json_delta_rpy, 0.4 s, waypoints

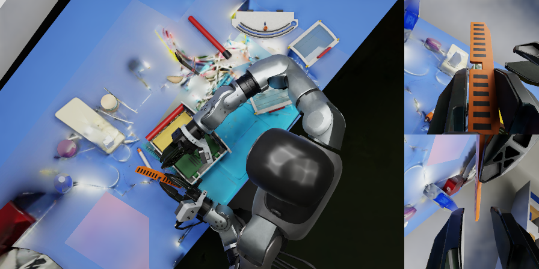R 276 106 157, 23 91 -34, -48 41 77, 23. L 249 140 130, 100 -2 5, -4 -87 50, 23. Camera 130 154 1206, 10 -15 -98, -84 -55 0

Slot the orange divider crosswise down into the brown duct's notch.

{"right": {"position": {"x": 8.4, "y": 30.4, "z": -8.5}, "rotation": {"roll": -3.3, "pitch": -1.2, "yaw": -1.3}, "grip": 0.26}, "left": {"grip": 0.00}}
